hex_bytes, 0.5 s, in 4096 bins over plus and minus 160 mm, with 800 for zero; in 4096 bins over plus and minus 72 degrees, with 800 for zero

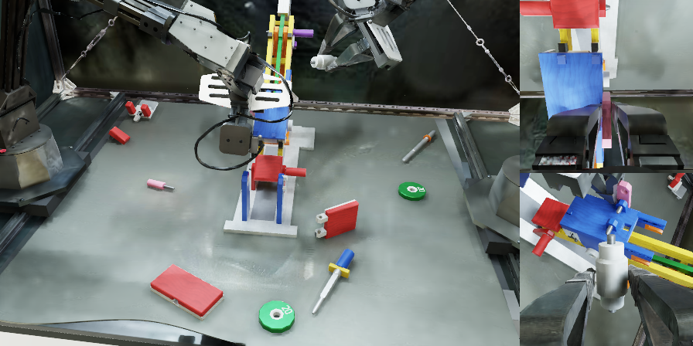R 113 312 798, -67 71 23, -35 -57 74, 22. L -13 414 828, 9 71 70, -99 -1 13, 8. Camera 587, 0 56 83, 100 0 0

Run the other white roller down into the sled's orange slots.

800800800800800800FFF7FE7F5888800800800FFF
